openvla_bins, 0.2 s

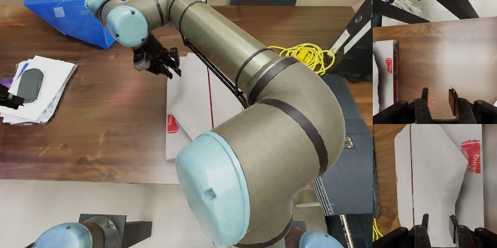R -44 -180 698, 53 38 76, -85 20 49, 33. L -511 -63 590, 59 32 74, -81 29 51, 34. Camera 750, -2 -43 -90

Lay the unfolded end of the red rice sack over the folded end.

155 130 97 135 96 128 95 128 128 128 128 128 128 96
